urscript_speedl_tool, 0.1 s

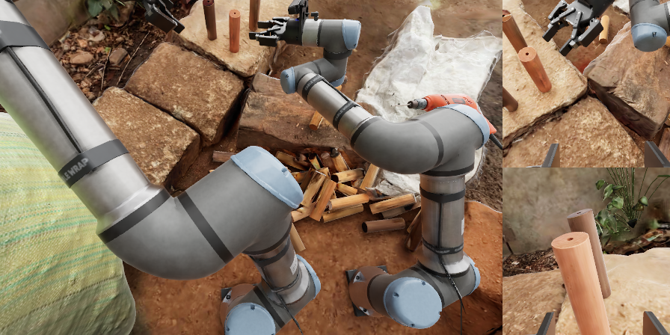R 63 677 686, -88 34 33, 42 24 88, 70. L -138 467 496, 50 84 23, 42 0 -91, 67. Camera 924, 7 95 30, 100 -7 0

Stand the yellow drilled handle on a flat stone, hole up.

speedl(in_tool([-0.119, 0.145, -0.129, -0.14, -0.46, 1.23]), a=5) # right
rq_move(65) # right
speedl(in_tool([0.000, 0.000, 0.000, 0.00, 0.00, 0.00]), a=5) # left
rq_move(59) # left
